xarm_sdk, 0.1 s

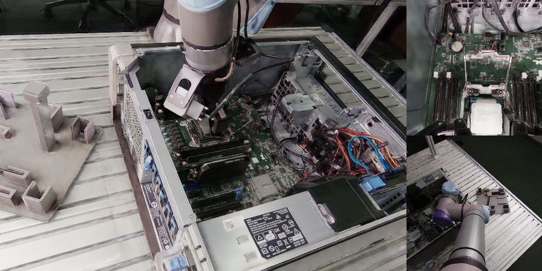R 334 -56 51, 0 26 -96, 100 1 0, 42. Camera 696 -316 491, -55 39 -74, 36 91 21
arm.set_servo_cartesian([334.3, -56.1, 50.6, 179.9, -15.3, 90.8])
arm.set_gripper_position(436)

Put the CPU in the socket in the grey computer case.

arm.set_servo_cartesian([334.4, -56.1, 46.4, 180.0, -15.3, 90.8])
arm.set_gripper_position(322)
